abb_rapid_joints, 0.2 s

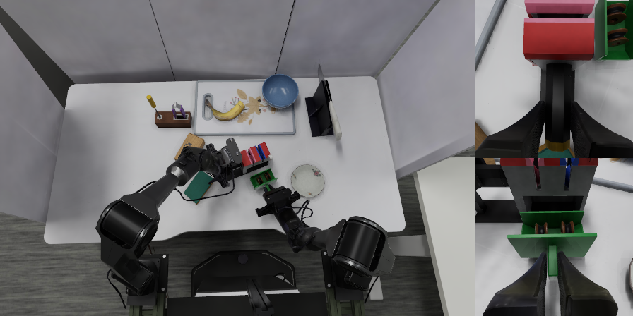R joints 63 108 -20 46 -48 -8, 245 -81 45, 75 31 -58, 38 -93 0, 9. L joints -30 109 -65 -22 36 54, 315 56 72, 13 -32 -94, -93 -36 -1, 25. Camera 59 30 998, 30 -1 -95, -2 -100 0
T_ROB_R: MoveAbsJ [63.1,108.2,-20.3,45.6,-48.4,-8.4], vmax, fine, tool0;
T_ROB_R: g_MoveTo 8.9;
T_ROB_L: MoveAbsJ [-29.8,109.2,-64.9,-21.6,36.1,53.6], vmax, fine, tool0;
T_ROB_L: g_MoveTo 25.0;

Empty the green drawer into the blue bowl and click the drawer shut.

T_ROB_R: MoveAbsJ [66.4,88.1,-21.2,69.0,-37.6,-35.0], vmax, fine, tool0;
T_ROB_R: g_MoveTo 0.0;
T_ROB_L: g_MoveTo 0.0;
